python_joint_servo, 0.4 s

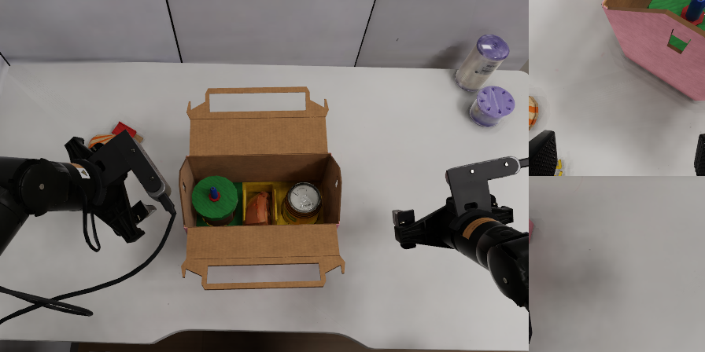R joints 12 58 -31 -4 33 6, 250 -255 190, 56 12 -82, 21 -98 0, 96. L joints -16 72 -52 -14 50 47, 270 195 223, 35 -28 -90, -80 -58 -13, 75. Camera 10 5 863, 40 -1 -91, 0 -100 1
right.servo_j([0.215, 1.006, -0.549, -0.074, 0.569, 0.097])
right.gripper.move(0.096)
left.servo_j([-0.272, 1.251, -0.899, -0.250, 0.874, 0.822])
left.gripper.move(0.075)

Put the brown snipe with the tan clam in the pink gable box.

left.servo_j([-0.067, 1.337, -0.830, -0.379, 0.741, 0.971])
left.gripper.move(0.074)
